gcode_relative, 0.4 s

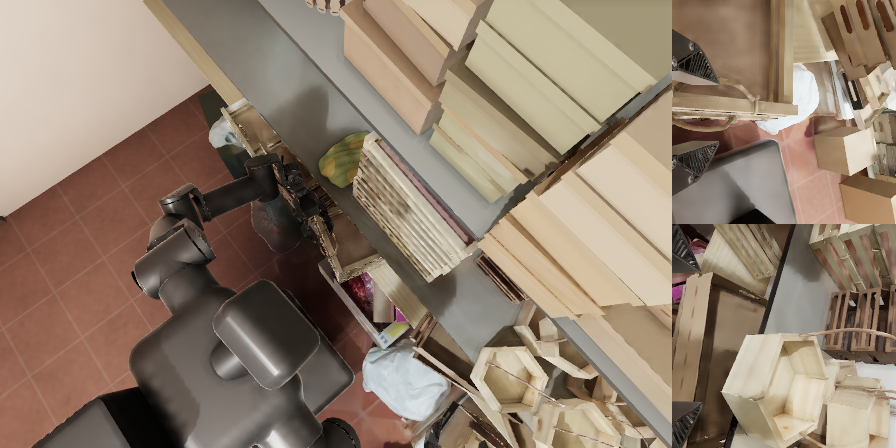R 273 -435 453, 76 32 -57, 39 -92 0, 103. L 334 208 230, -10 -62 -78, -97 23 -6, 53. Camera 156 -89 1531, 18 22 -96, 78 -63 0

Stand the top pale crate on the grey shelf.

T2 G91 G1 X5.6 Y-13.4 Z-30.4 A0.0 B0.0 C0.0 S51.6
